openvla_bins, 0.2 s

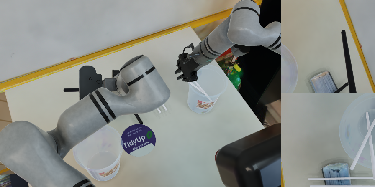R 121 -60 940, -31 30 90, 33 92 -19, 15. L -72 -14 830, -24 3 97, -2 -100 2, 11. Camera 973, 0 -53 -85

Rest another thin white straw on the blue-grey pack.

139 113 120 105 144 169 61 135 138 151 121 123 181 27
